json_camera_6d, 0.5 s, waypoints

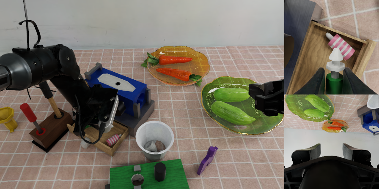R 229 -12 367, -12 -22 97, -99 13 -10, 51. L -109 79 549, 26 65 72, -18 76 -62, 17. Camera 529, -3 -70 -71
{"right": {"position": [0.229, -0.012, 0.367], "rotation": [0.103, 0.967, 0.235, -0.987, 0.128, -0.095], "gripper": 0.051}, "left": {"position": [-0.109, 0.079, 0.549], "rotation": [0.949, -0.030, -0.315, -0.182, 0.763, -0.620], "gripper": 0.017}}

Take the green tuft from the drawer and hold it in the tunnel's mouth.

{"right": {"position": [0.229, -0.012, 0.367], "rotation": [0.103, 0.966, 0.236, -0.987, 0.129, -0.097], "gripper": 0.052}, "left": {"position": [-0.075, 0.076, 0.517], "rotation": [0.865, -0.476, -0.161, 0.242, 0.674, -0.698], "gripper": 0.000}}
